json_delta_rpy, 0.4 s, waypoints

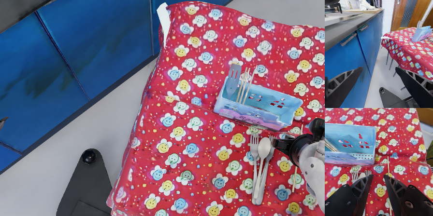R 447 -307 71, 42 7 -90, 9 -100 -4, 30. L 257 404 158, 77 -30 -56, -37 -93 -1, 82. Camera 158 -62 950, 29 11 -95, 34 -94 0

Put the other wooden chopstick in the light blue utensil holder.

{"right": {"position": {"x": 16.1, "y": -39.0, "z": -32.9}, "rotation": {"roll": -3.2, "pitch": 12.3, "yaw": -2.8}, "grip": 0.37}}
